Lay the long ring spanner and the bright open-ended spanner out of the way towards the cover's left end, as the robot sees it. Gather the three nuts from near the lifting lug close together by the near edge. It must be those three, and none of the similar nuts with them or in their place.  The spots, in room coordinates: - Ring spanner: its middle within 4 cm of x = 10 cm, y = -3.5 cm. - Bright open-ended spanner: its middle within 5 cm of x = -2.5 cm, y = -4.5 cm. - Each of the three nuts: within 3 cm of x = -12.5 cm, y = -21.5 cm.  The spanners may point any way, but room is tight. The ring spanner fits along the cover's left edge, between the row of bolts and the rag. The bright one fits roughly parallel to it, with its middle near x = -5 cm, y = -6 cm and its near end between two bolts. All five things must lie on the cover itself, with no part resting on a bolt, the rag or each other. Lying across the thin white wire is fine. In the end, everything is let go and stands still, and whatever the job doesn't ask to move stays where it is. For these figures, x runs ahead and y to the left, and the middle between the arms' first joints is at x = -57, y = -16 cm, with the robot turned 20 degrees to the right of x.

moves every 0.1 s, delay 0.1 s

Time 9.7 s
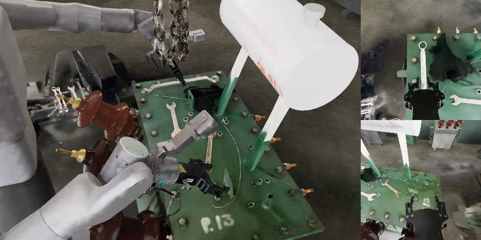C541 R517667390573559536545499411071e410659325 L497702536540591512529500404027e394628520

L497491499
L494482498
L490472495500510499500
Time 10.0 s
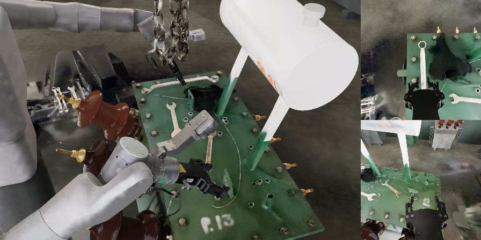C541 R517667390573559536545499411071e410659325 L496699536540591512529500404027e392627521

L487469492500519499500
L482471488501525500500
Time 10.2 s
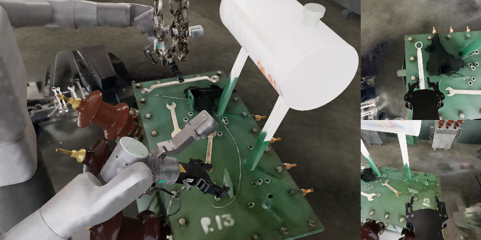C541 R517667390573559536545499411071e410659325 L492692532542591504511499401027e388621525

L479477481501528500500e479465517
L478487475501529500500e481469514
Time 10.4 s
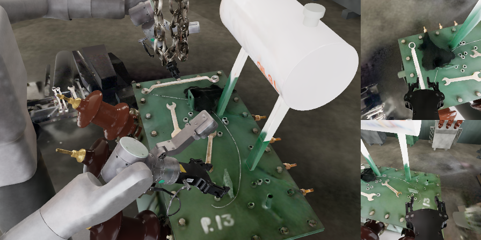C541 R517667390573559536545499411071e410659325 L489689528542591497495498400027e385617527

L478493473502529500500
L482498468501529500500
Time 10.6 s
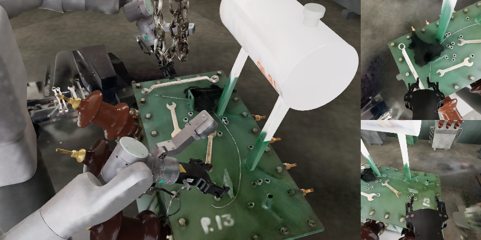C541 R517667390573559536545499411071e410659325 L485687523540591489474500403027e382612529

L486501465500529500500
L493504464500529500500
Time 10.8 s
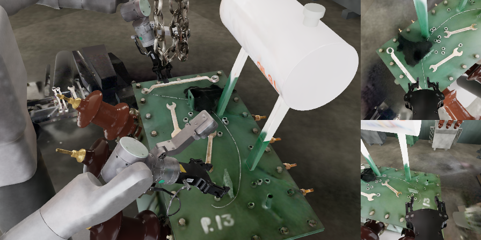C541 R517667390573559536545499411071e410659325 L482688516537591481455500411027e382610529

L498506463500529500500
L505508463500530499500
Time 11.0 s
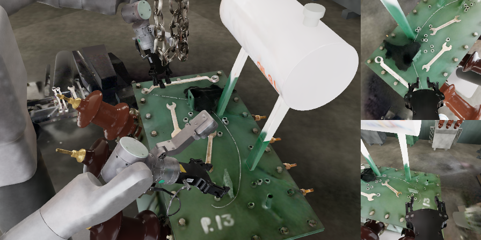C541 R517667390573559536545499411071e410659325 L481689508532591473437500423027e385609529

L509510465500529500500
L512511466500529500500
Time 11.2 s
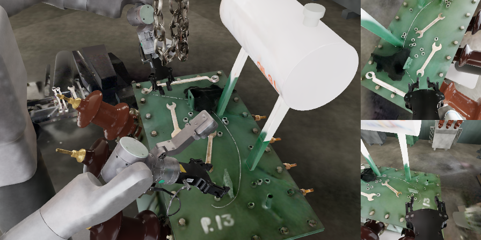C541 R517667390573559536545499411071e410659325 L483691501526591467422500438027e390609527

L514510466500529500500
L513510468500528500500e538509481
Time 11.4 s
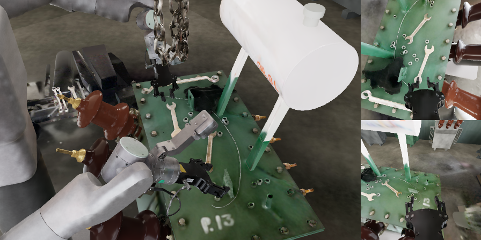C541 R517667390573559536545499411071e410659325 L485693494518591462410500456027e398610524

L513510469500526500500e537509478
L510508476499518500500
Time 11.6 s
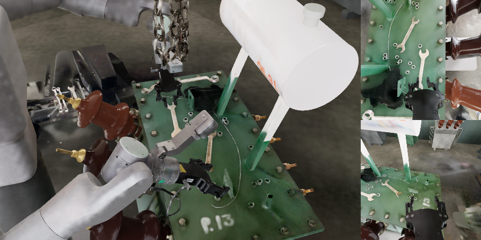C541 R517667390573559536545499411071e410659325 L488695488511591459403500474027e405612521

L507506484500512500500
L504502494500506500500
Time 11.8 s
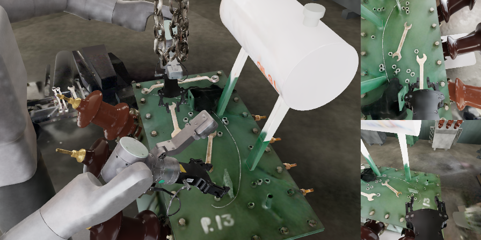C541 R517667390573559536545499411071e410659325 L489696485507591458401500484027e409613517

L502500497
hold
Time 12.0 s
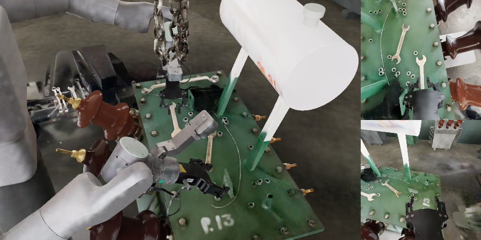C541 R517667390573559536545499411071e410659325 L489696484506591458401500485027e410613517

hold
hold
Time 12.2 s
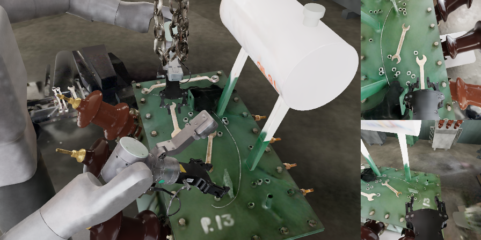C541 R517667390573559536545499411071e410659325 L489696484506591458401500485027e410613517

L501505497
L501510495
L500516494
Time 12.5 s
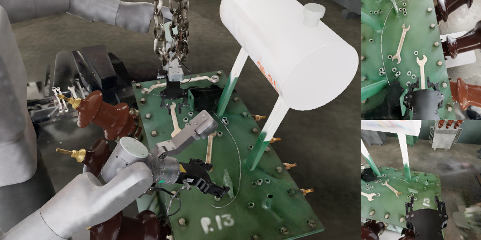C541 R517667390573559536545499411071e410659325 L490698483506591458401500485027e411614516

L500518495
L499516497
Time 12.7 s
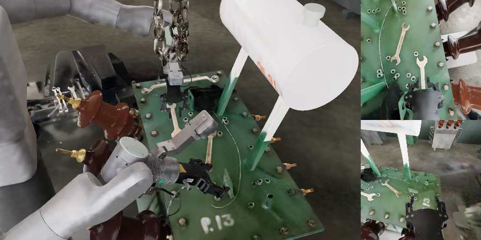C541 R517667390573559536545499411071e410659325 L490701483506591458401500485027e411615515

L499513499e504499497
L499509500e503497499
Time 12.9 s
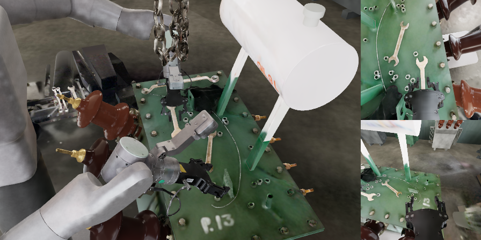C541 R517667390573559536545499411071e410659325 L490704482506590457401500485027e412615515

L500506502
L501502501500500499474
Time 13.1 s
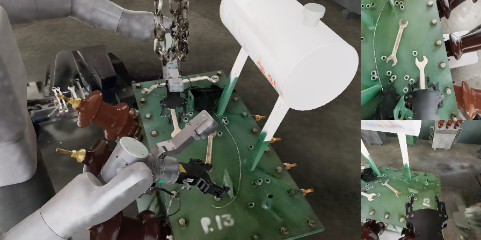C541 R517667390573559536545499411071e410659325 L490704482506591458401500485027e413615514

L500502500500500500474
L499502500500500500484
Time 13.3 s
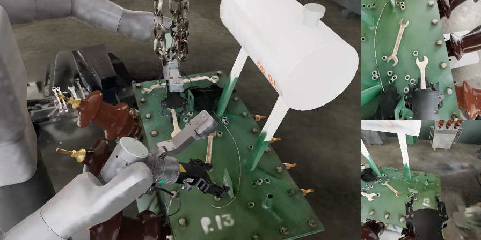C541 R517667390573559536545499411071e410659325 L490705482507591458401500485015e413615514

L499501500500500500487
L499501500500500500487
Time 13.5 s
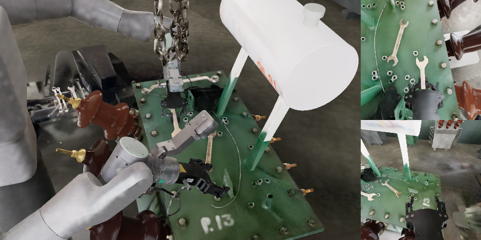C541 R517667390573559536545499411071e410659325 L490705482506591458401500485015e413615514

L499501500500500500487
L499494500
L499486500
L500480501
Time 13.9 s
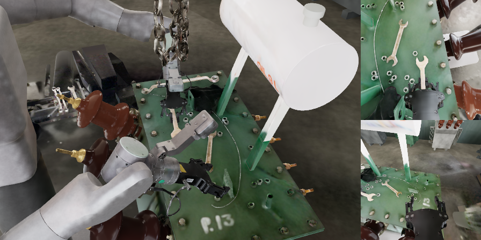C541 R517667390573559536545499411071e410659325 L489703482506591458401499485015e412614515

L502479500
L501486500
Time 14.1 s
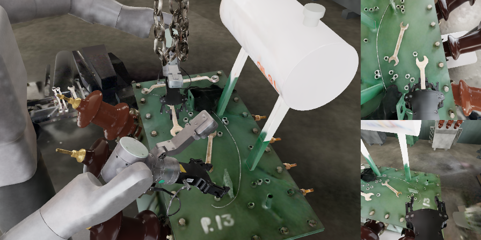C541 R517667390573559536545499411071e410659325 L490699482506591458401500485015e412612516

L501494500e501492502
Le501494501
